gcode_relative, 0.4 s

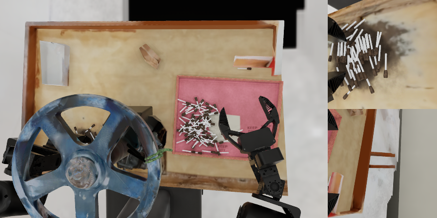R 469 -322 114, 92 29 -26, 29 -96 -3, 94. L 310 132 29, -6 -25 -97, 98 -19 -1, 52. Camera 456 -206 874, -2 11 -99, 0 -99 -11

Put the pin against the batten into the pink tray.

T2 G91 G1 X22.1 Y35.5 Z48.8 A0.0 B-0.2 C0.1 S52.4
